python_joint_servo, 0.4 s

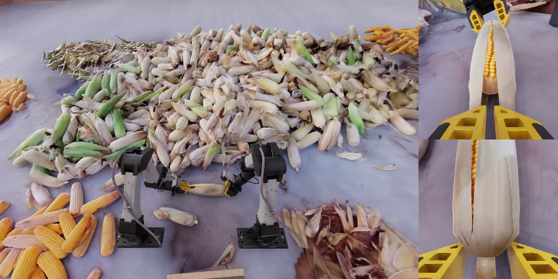R joints 5 124 53 -34 -43 -77, 243 -133 34, -25 67 -70, 92 -8 -39, 36. L joints -6 137 40 24 76 73, 259 85 34, -3 -97 -23, -100 3 0, 6. Camera -126 -64 943, 63 3 -77, 1 -100 -3
right.servo_j([0.085, 2.156, 0.917, -0.588, -0.748, -1.344])
right.gripper.move(0.036)
left.servo_j([-0.101, 2.393, 0.699, 0.413, 1.333, 1.272])
left.gripper.move(0.006)

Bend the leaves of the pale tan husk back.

right.servo_j([0.085, 2.158, 0.921, -0.590, -0.752, -1.347])
right.gripper.move(0.000)
left.servo_j([-0.137, 2.391, 0.723, 0.406, 1.316, 1.232])
left.gripper.move(0.057)
